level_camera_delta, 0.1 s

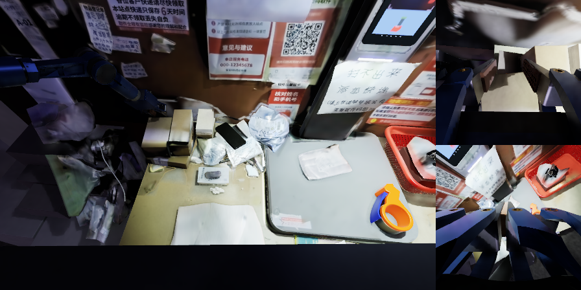R 507 221 230, 0 82 57, 78 36 -51, 0. L -246 624 641, 19 88 43, 98 -17 -8, 43. Base. Head 0 53. Camera 760, 0 80 60, 100 0 0

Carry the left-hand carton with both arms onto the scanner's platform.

R500500500500500500500 L501506504500500500501 B500500500 E500500
